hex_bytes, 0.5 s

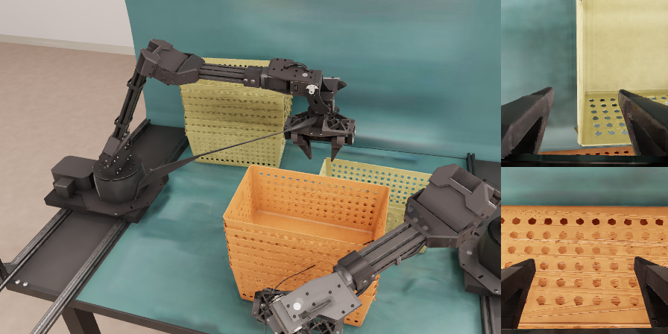R 71 725 517, 20 79 59, -95 2 30, 70. L 142 626 872, 15 97 18, 94 -9 -33, 45. Camera 807, -2 60 80, 100 4 0

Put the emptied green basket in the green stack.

80780380A8008008000408028057F08008008005E4
